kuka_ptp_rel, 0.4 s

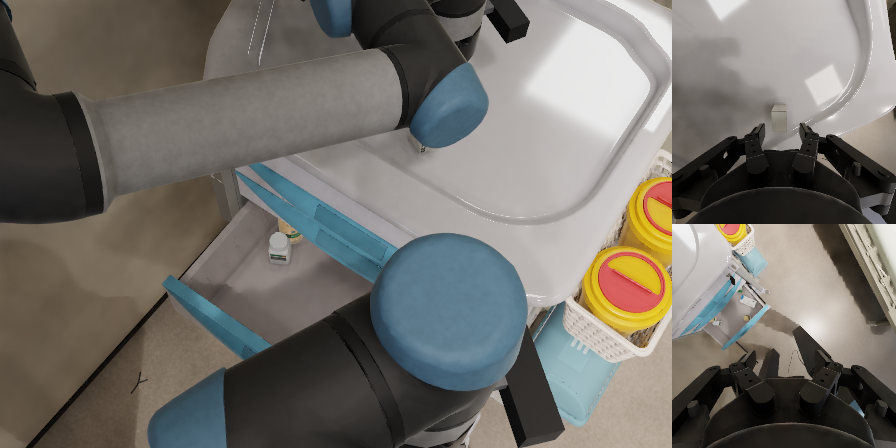R joints -205 -116 116 -88 -90 17, 328 -254 308, -2 1 -100, -66 -75 1, 85. L joints -210 -41 55 -104 -90 0, 762 -33 109, 0 0 -100, -50 -87 0, 52. Camera 174 -299 973, 38 27 -88, 58 -81 0

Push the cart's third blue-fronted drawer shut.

L: PTP_REL {A1 -3.38, A2 -8.59, A3 15.55, A4 -9.60, A5 1.69, A6 -5.43}
L: GRIP(51.7)
